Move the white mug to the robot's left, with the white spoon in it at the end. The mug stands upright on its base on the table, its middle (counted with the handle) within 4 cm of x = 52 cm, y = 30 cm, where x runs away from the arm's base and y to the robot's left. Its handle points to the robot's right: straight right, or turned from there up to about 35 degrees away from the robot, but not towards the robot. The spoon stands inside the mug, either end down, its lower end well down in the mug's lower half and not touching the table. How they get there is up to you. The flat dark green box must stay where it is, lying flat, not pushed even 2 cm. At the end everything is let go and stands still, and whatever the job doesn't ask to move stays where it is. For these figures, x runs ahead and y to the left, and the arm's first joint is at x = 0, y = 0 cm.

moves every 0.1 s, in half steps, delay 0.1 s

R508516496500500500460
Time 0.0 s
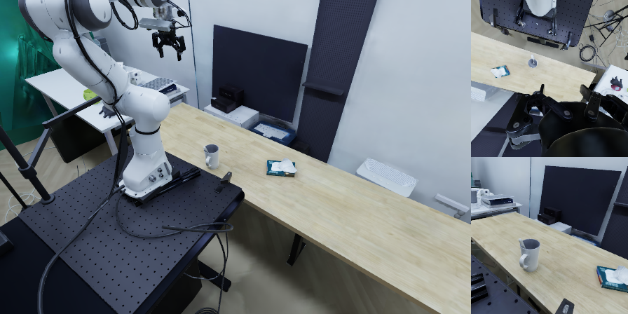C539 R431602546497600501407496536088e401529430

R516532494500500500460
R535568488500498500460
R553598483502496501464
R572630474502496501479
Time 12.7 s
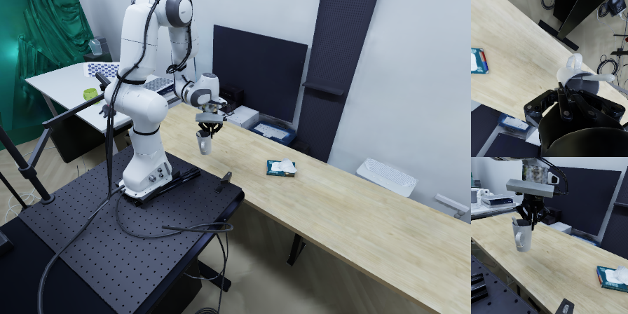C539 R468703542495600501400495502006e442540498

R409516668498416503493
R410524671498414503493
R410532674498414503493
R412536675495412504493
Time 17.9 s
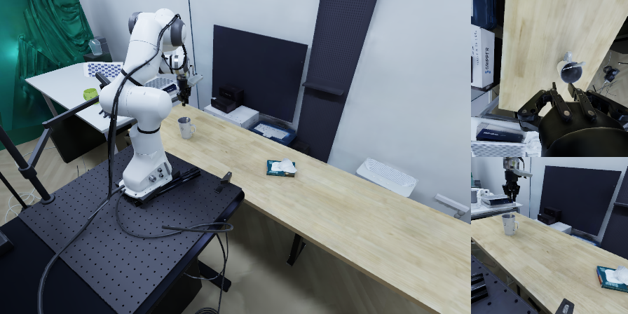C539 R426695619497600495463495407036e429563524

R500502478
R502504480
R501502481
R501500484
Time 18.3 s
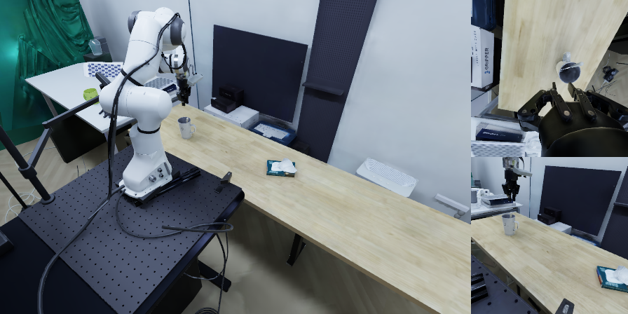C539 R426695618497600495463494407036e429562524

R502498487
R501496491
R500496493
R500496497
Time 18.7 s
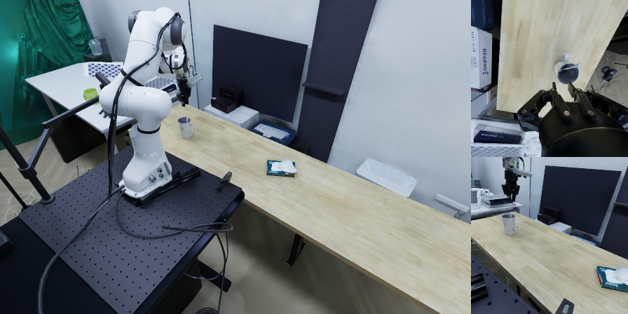C539 R426695616497600494463493407036e429561523

hold
hold
hold
hold
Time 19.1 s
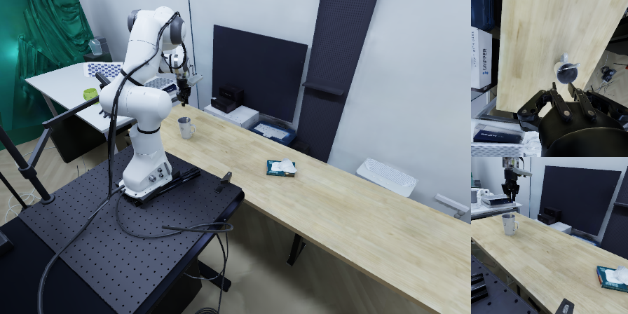C539 R426694616497600494463493407036e429561523

hold
hold
hold
hold
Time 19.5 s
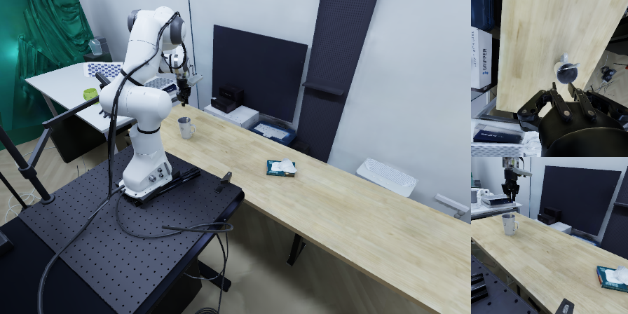C539 R426694616497600494463493407036e429561523

hold
hold
hold
hold
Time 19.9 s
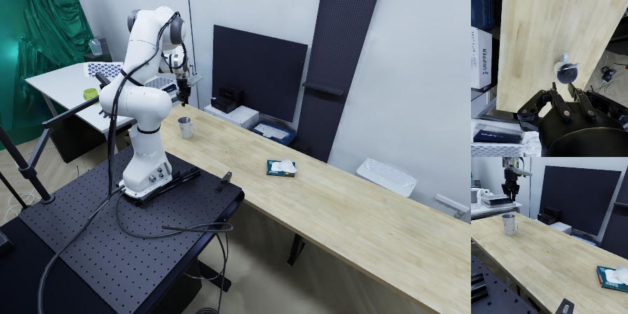C539 R426694616497600494463493407036e429561523

hold
hold
hold
hold
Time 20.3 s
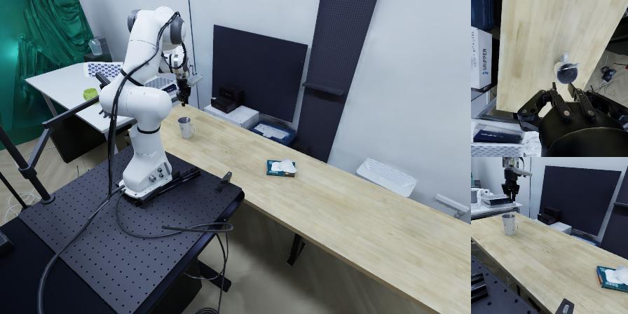C539 R426694616497600494463493407036e429561523

done
